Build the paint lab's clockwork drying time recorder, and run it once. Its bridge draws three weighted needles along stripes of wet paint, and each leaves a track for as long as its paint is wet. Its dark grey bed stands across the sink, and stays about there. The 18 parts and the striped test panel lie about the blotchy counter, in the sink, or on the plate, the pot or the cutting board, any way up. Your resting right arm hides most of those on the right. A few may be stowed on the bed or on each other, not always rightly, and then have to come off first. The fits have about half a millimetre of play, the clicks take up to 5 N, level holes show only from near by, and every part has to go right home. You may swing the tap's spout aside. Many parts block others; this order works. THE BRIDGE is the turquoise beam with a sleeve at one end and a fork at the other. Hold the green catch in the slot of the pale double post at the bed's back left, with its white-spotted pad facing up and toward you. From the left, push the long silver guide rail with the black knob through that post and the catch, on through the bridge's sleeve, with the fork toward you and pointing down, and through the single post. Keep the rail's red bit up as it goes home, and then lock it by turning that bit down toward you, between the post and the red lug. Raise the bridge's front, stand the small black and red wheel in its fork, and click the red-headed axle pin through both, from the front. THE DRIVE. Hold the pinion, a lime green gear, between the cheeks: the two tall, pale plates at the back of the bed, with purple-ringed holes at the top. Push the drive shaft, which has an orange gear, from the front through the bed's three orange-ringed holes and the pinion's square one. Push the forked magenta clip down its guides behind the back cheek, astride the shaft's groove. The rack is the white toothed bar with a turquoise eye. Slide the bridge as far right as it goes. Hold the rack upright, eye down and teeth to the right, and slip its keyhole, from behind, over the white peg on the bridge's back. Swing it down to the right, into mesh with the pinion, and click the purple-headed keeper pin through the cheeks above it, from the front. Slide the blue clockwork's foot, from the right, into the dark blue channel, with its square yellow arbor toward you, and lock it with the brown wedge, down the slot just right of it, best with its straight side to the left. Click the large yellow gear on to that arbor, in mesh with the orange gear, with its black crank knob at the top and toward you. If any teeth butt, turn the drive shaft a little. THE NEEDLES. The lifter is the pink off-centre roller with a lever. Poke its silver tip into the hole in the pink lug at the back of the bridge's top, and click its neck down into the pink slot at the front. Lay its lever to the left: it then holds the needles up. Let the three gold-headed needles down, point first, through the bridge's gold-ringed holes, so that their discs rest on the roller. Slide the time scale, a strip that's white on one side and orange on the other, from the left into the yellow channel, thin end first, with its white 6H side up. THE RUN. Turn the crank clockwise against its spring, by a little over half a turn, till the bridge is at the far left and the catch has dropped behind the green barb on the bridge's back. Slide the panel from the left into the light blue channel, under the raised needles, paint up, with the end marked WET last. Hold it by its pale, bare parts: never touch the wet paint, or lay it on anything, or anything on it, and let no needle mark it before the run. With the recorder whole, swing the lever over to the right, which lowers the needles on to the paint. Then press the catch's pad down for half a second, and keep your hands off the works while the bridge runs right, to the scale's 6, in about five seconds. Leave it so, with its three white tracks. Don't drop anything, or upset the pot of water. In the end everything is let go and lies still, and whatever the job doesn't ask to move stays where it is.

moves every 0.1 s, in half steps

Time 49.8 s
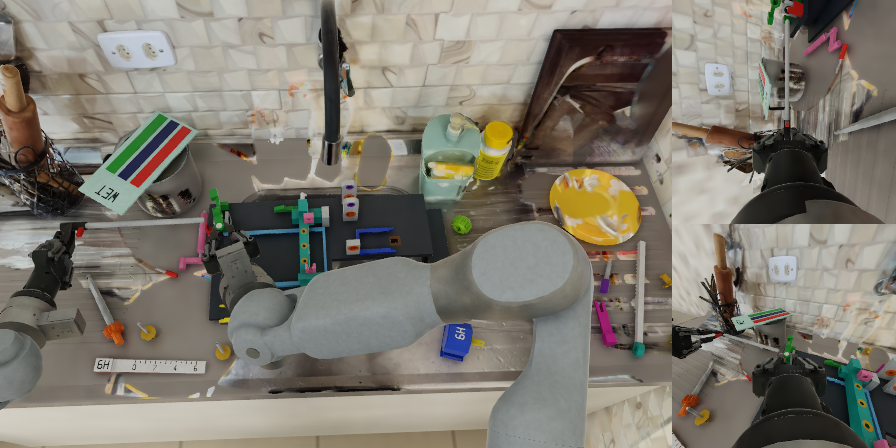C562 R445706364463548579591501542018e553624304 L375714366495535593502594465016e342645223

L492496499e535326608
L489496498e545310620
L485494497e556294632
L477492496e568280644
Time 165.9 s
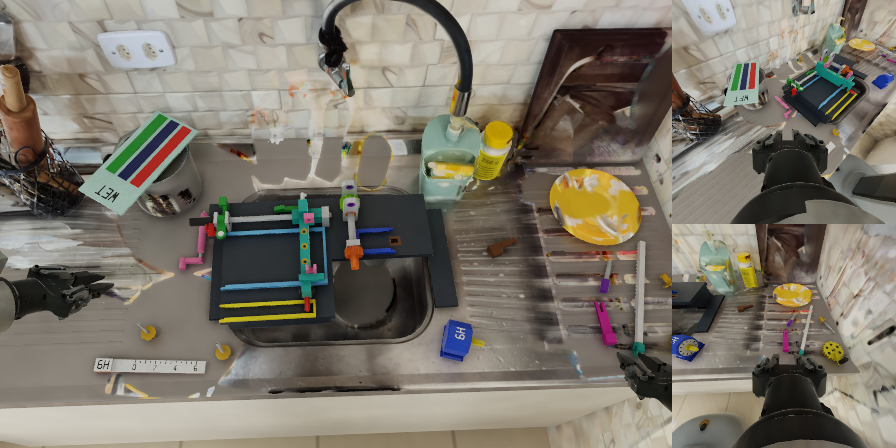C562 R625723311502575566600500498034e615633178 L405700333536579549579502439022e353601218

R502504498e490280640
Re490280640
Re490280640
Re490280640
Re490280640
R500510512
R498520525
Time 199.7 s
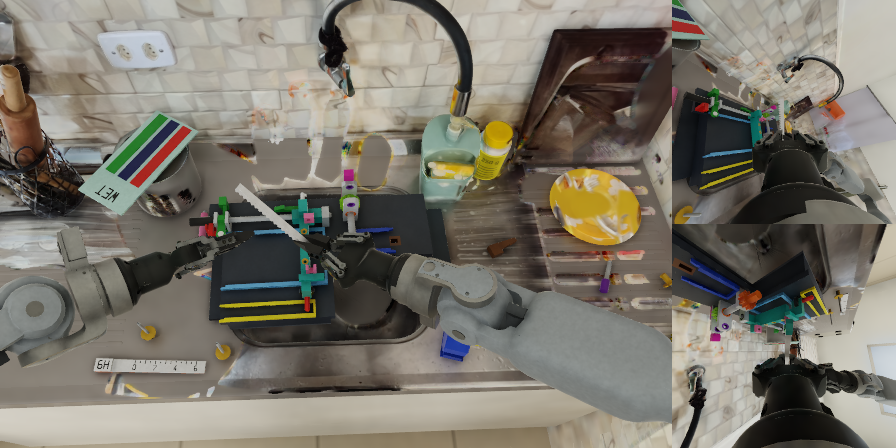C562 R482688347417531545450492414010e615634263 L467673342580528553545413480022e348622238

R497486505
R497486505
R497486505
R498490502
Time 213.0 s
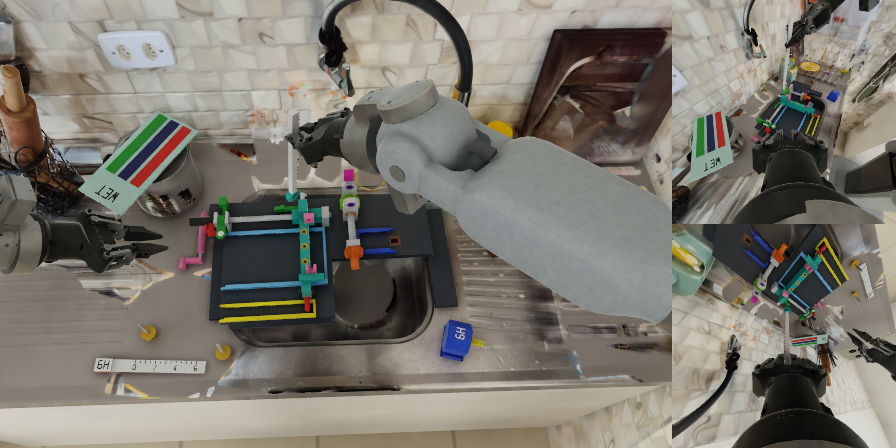C562 R481654373451567556423497436014e585590271 L430680339558572537555498416022e347622232

R504516560495566493490 L403576470494462509500e485504415
R506514566495568493490e371444527 L405574470496462511500
R504508570497568492490e358458533 L393578470496460513500
R508518556501558492490 L420566471493470507500e502482445
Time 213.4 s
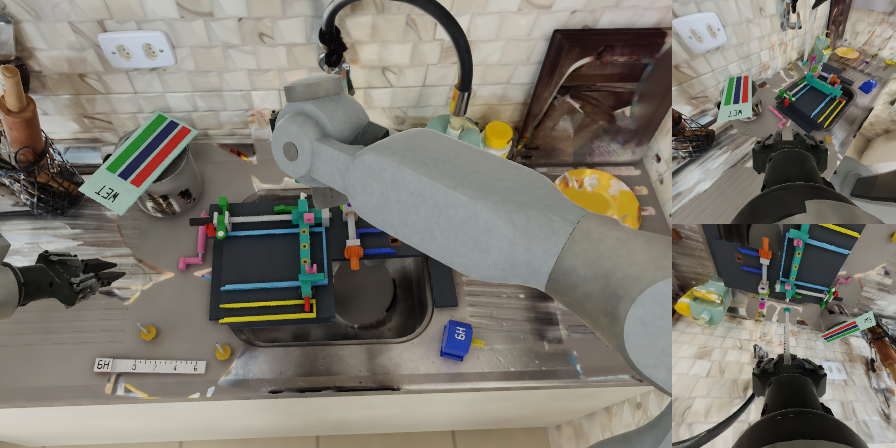C562 R483657385485571569402499480014e562582277 L411695334541577548575500434022e345622217

R505536538499546494490 L452544480494480503500e511462472
R506552511497524496490 L473518495499490504500
R503550493e506528525 L493508495
R508534490e521522517 Le511466502
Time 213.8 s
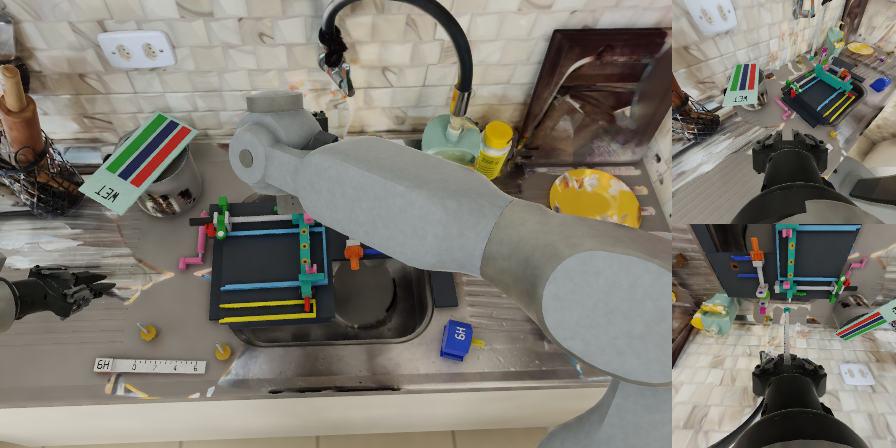C562 R484665387498571570400502495014e553585283 L406698332537579549580500439022e346618214

R501520492 Le511466502
L496502499
hold
hold
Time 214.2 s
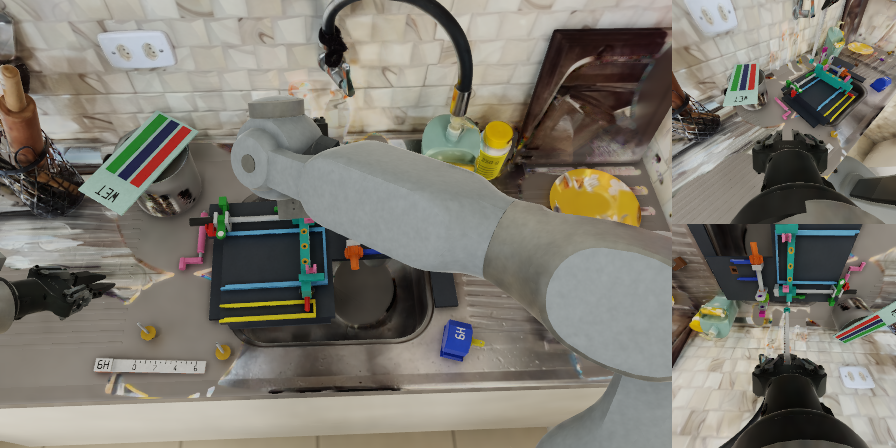C562 R483666387497571570400501495014e554586283 L406699332537579549580500439022e347615214

hold
hold
hold
hold
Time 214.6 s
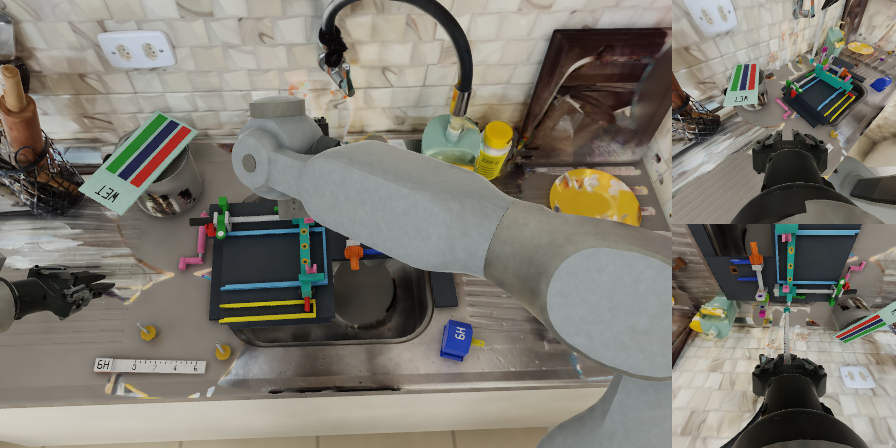C562 R484666387497571570400501495014e554586283 L406699332537579549580501439022e347614214

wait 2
R499504496
R497506492
R496508490498500502490
R494508491e517520513
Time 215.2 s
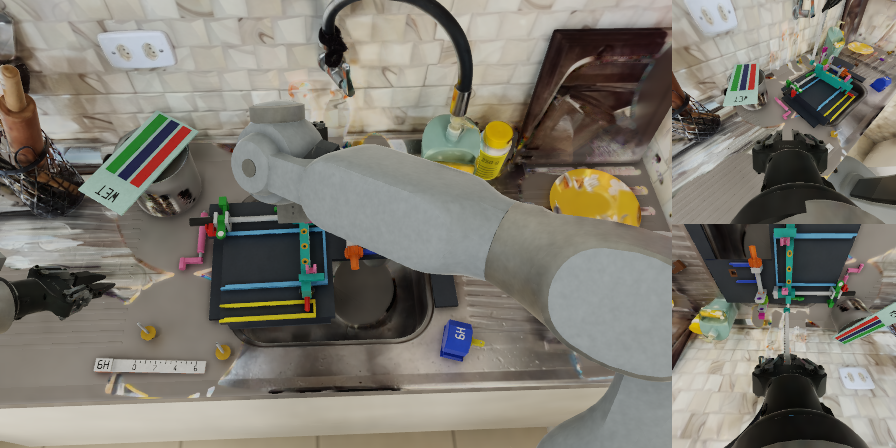C562 R483667385497572570400501496014e555586284 L406699332537579549580501439022e347614214

R497504494e517520513
R495506497
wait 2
R500496500
R498494500
R498496500
Re505508505
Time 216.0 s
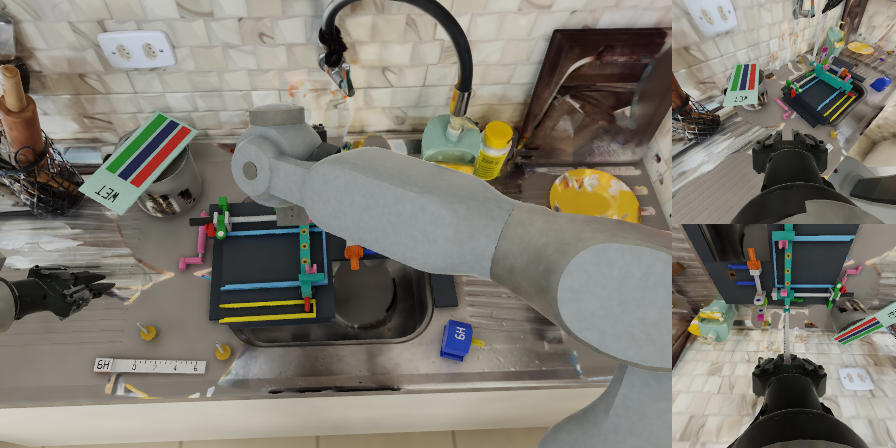C562 R483667385497572569400500495014e557588285 L406699332537579549580501439022e347614214

Re505508505
hold
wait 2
R502498498
R501498496
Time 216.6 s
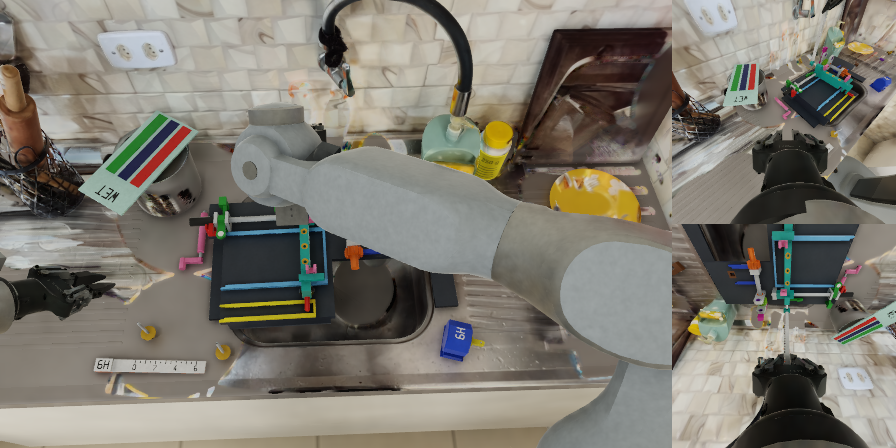C562 R483667385497572569400500495014e558589286 L406699332537579549580501439022e347614214

R501498494
R501500492e514514508
R501500492e516516509
R498504488
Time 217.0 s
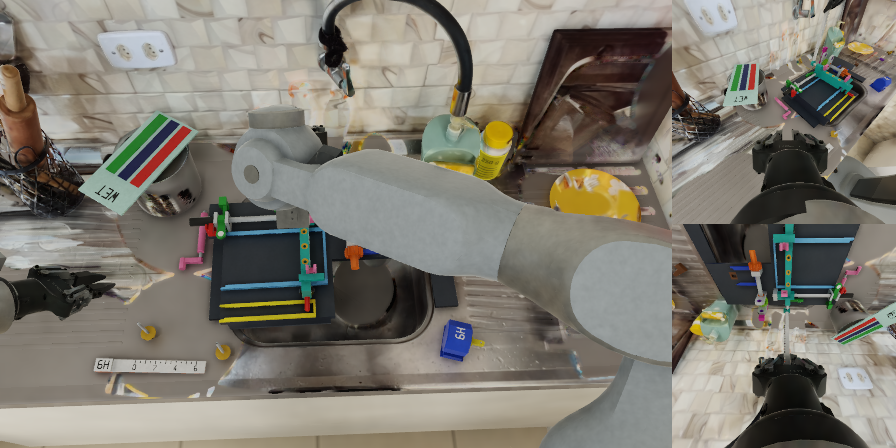C562 R483667383497572570400500496014e559591286 L406699332537579549580501439022e347614214

R498502486
R500502486
R502502486
R502502486e513512506
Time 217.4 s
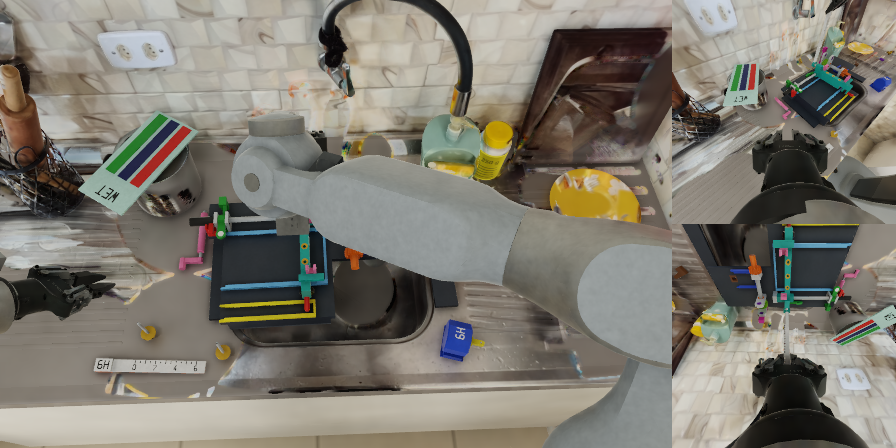C562 R483667381497572570400500495014e560591286 L406699332537579549580501439022e347614214

R500502488e514514508
R500504490
R501502494
hold
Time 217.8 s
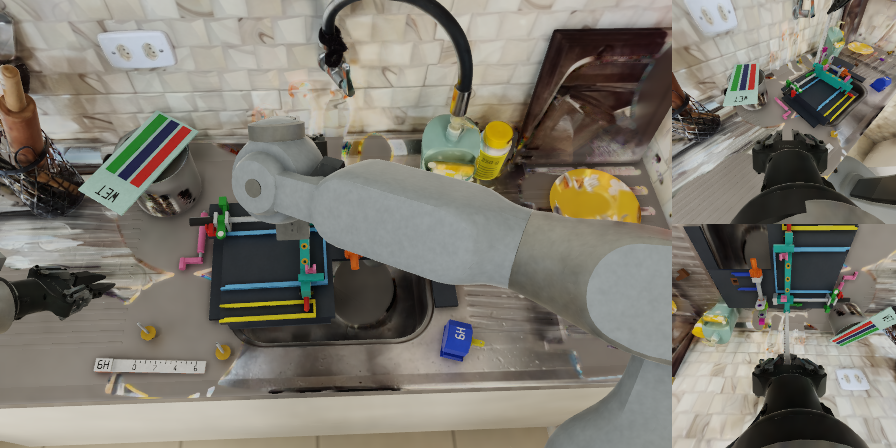C562 R483667380497572570400500495014e562592287 L406699332537579549580501439022e347614214

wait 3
R499502496
R501502494
R501500492
R500500490
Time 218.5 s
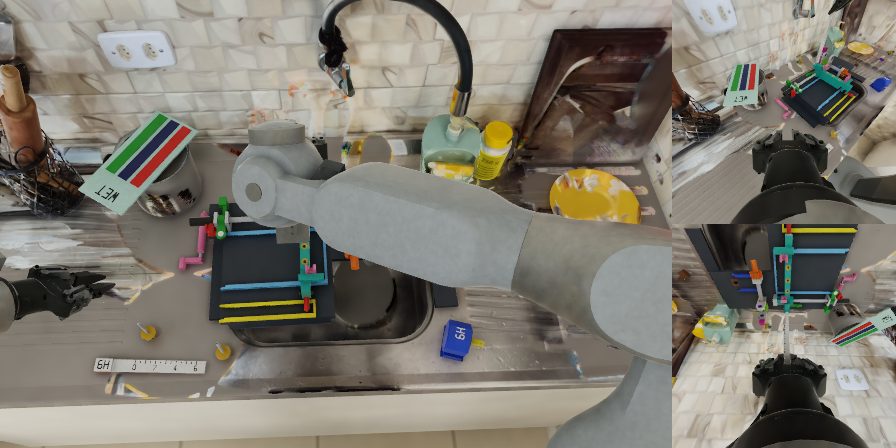C562 R483667379497572570400500495014e562592286 L406699332537579549580501439022e347614214

R500502490
R501502492
R499502494
R499502496
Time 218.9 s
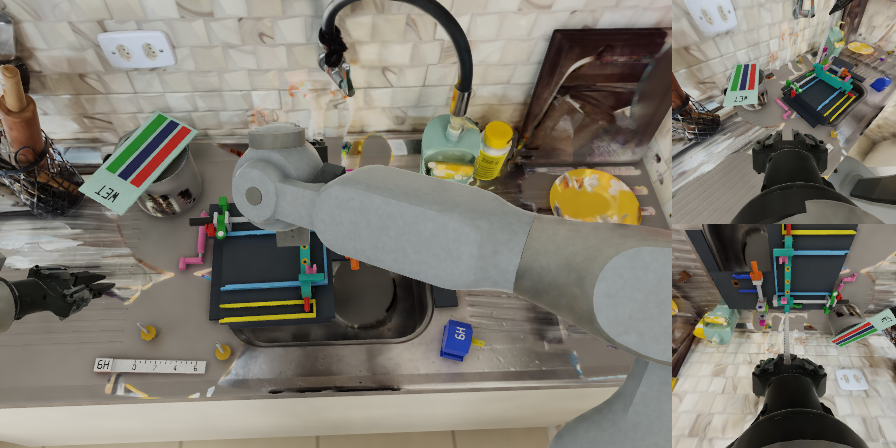C562 R483667378497572570400500495014e563592286 L406699332537579549580501439022e347614214

R499502494
R500500500
hold
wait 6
R509502503499500506490
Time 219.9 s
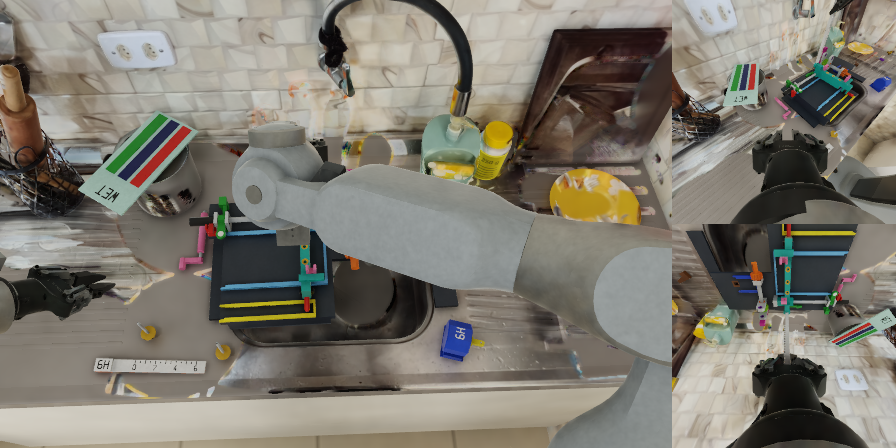C562 R483667378496572569400499495014e564592286 L406699332537579549580501439022e347614214

R519502505498500514490
R538506510494500525490
R549508512493498532490
R557512510494500536490
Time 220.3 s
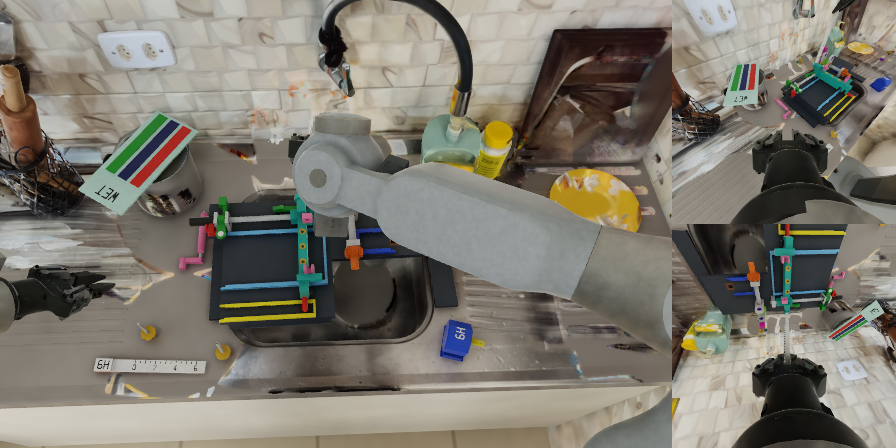C562 R490668380482572567402480494014e578597283 L406699332537579549580501439022e347614214

R556514506496502535490
R554518505498502535490
R553520503498502535490
R553526503498502535490
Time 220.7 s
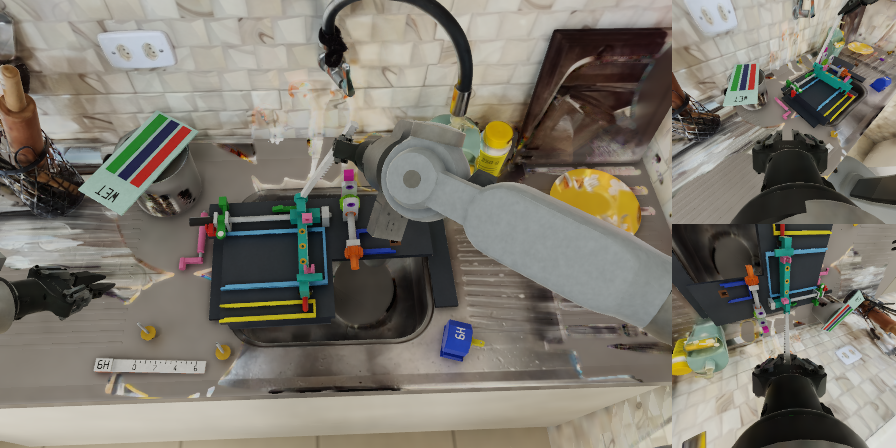C562 R500671380464567565410456495014e596608276 L406699332537579549580501439022e347614214

R551528503498502535490
R551532503498502537490e561550455
R549534504498502537490e553548456
R549538504498502535490
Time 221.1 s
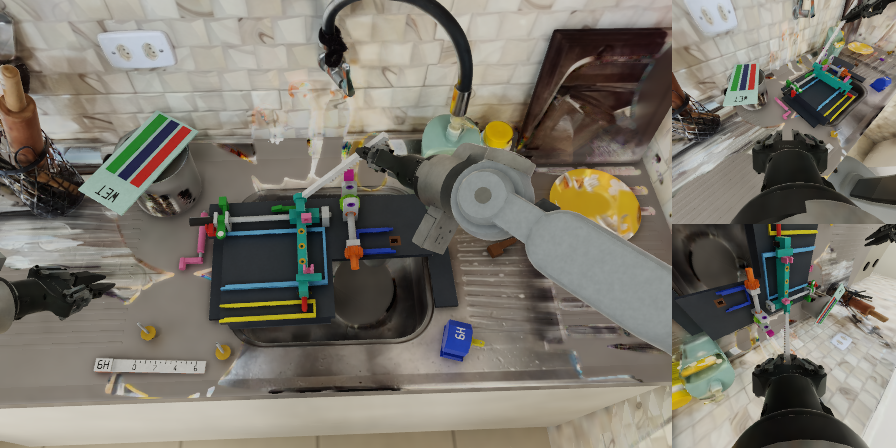C562 R508677381447555564425434496014e608619267 L406699332537579549580501439022e347614214

R545538504498502535490
R543542505498502535490
R541544505498502535490
R540548505498504535490
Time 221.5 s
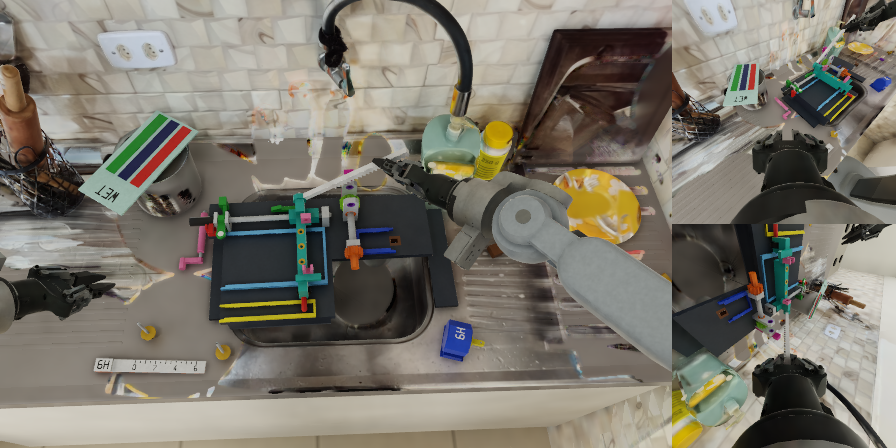C562 R515685381435541564445417496014e615630262 L406699332537579549580501439022e347614214

R538548506498504535490
R534550506496502535490
R530548507497502531490
R521532506499504518490
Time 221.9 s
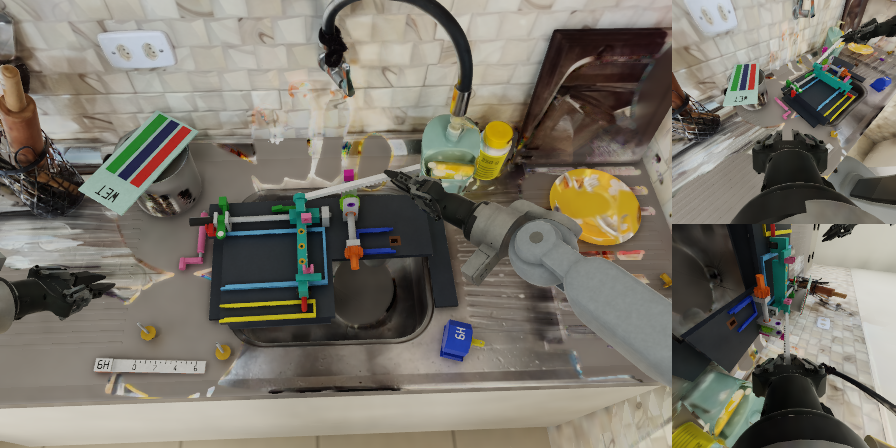C562 R519693381427526563465406498014e616637261 L406699332537579549580501439022e347614214

R515528503498502514490
R513526504499502516490
R513528504499502516490
R509522505500502512490
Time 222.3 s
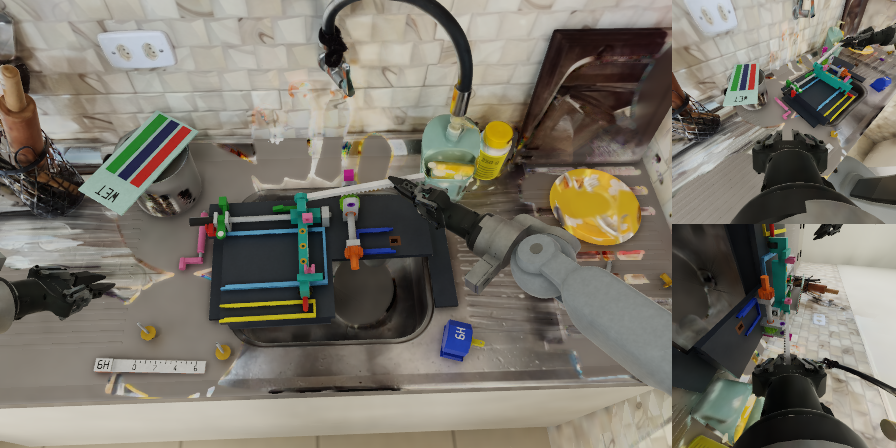C562 R521698381425518564476403499014e616641262 L406699332537579549580501439022e347614214

R507518505499502508490e492500514
R507516505499500508490e491498516
R507514505501500508490
R507516505499502508490
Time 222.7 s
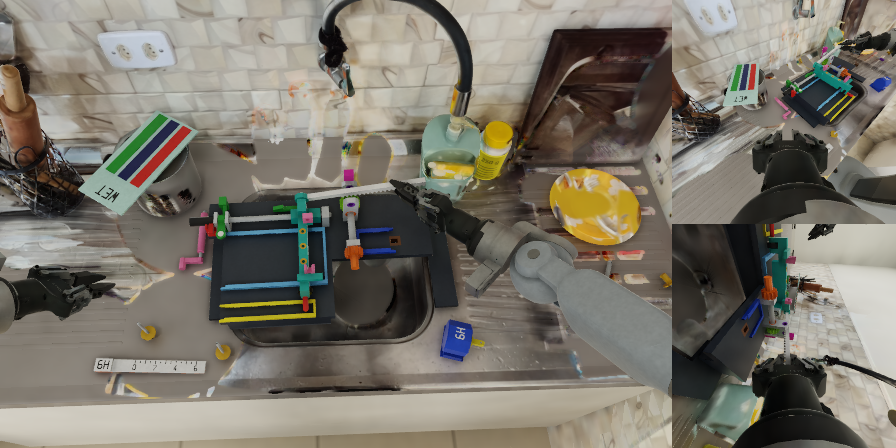C562 R522701381424513563483401500014e615642265 L406699332537579549580501439022e347614214

R507514503499502506490
R505506505
R505502505e495494507
R503500504
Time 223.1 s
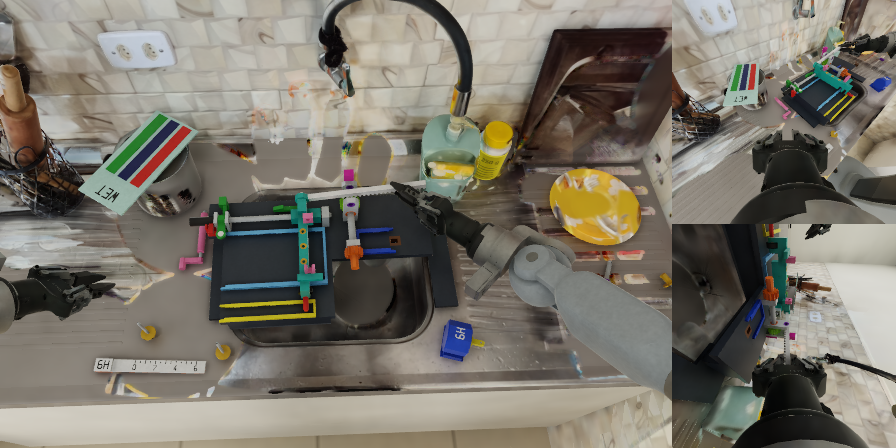C562 R522702381424511564486401500014e614642266 L406699332537579549580500439022e347614214

R503500504
R503500504
R503500504
hold
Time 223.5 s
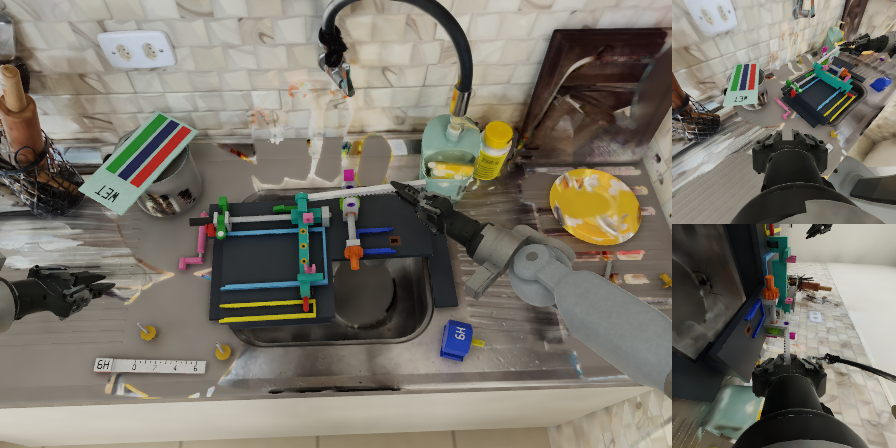C562 R522702382424511564485401500014e614642266 L406699332537579549580500439022e347614214

hold
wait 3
R502504502500500502490
R504508501501500506490
R504512499499500506490
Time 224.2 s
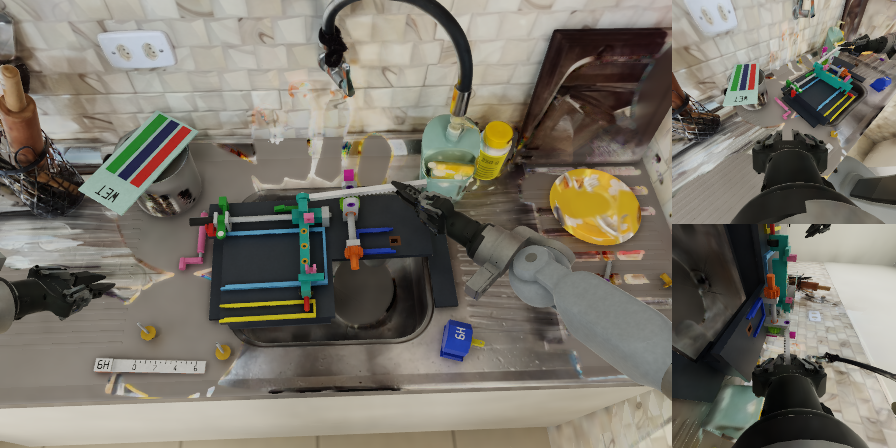C562 R523703382424509564487401499014e613642267 L406699332537579549580500439022e347614214

R504512499499500506490
R504512499499500508490e491496516
R504514499497500509490e489494518
R502512500499500506490
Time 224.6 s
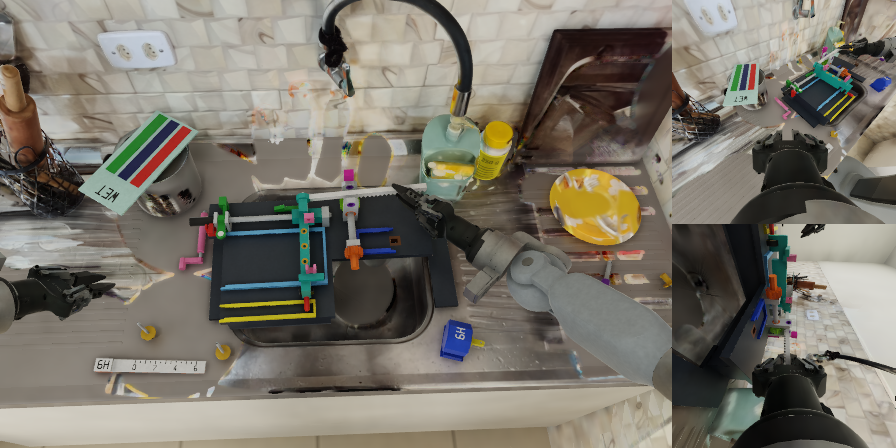C562 R523705382423505564493400500014e612643269 L406699332537579549580500439022e347614214

R502512500499500506490
R502514500499500508490
R502512500499500508490
R504512499499500506490e487496519
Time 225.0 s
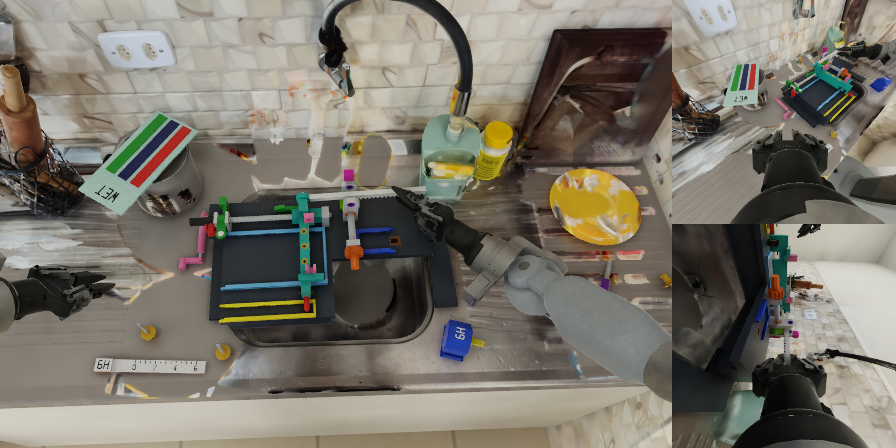C562 R523707382423501564498400500014e610645271 L406699332537579549580500439022e347614214

R504512499499500506490e485492521
R502508500
R502504500
hold
